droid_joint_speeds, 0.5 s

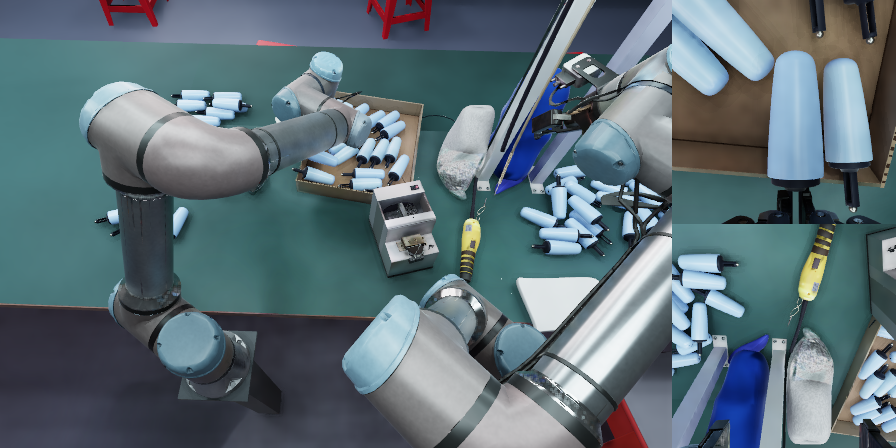R joints 46 -126 110 -95 -71 -41, 378 -379 429, 48 0 -88, -2 100 -1, 88. L joints 57 -64 94 -112 -77 241, 603 160 102, 3 26 -97, -100 7 -1, 10. Camera -169 36 988, 50 1 -86, 4 -100 0

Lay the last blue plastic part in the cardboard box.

[0.00, 0.00, 0.00, 0.00, 0.00, 0.00, 0.00, 0.00, 0.03, 0.02, -0.06, 0.00, 0.00, 0.97]
